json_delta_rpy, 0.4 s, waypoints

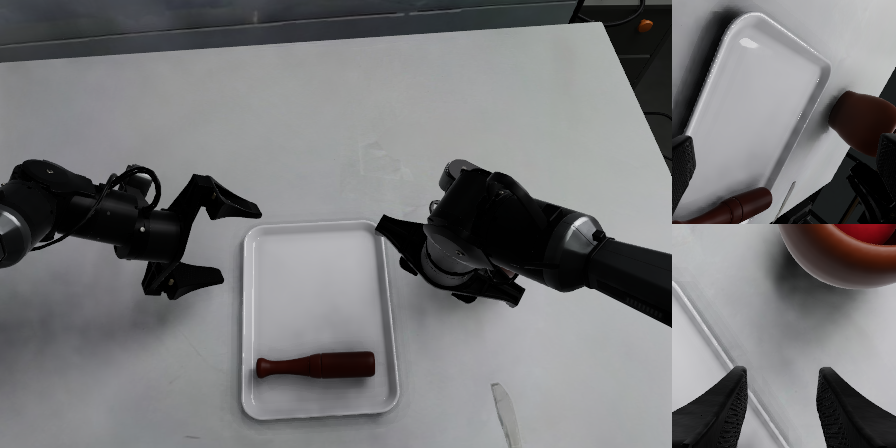R 275 -137 104, 20 -8 -98, -62 -78 -6, 37. L 353 104 96, 10 -78 -62, 39 -55 74, 99. Camera 17 23 745, 47 -7 -88, -14 -99 0

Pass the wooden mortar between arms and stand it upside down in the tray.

{"right": {"position": {"x": 49.9, "y": -41.4, "z": 35.7}, "rotation": {"roll": 2.4, "pitch": -4.3, "yaw": -4.9}, "grip": 0.38}, "left": {"position": {"x": 11.6, "y": 9.7, "z": 33.0}, "rotation": {"roll": -11.4, "pitch": -0.3, "yaw": 11.7}, "grip": 1.00}}
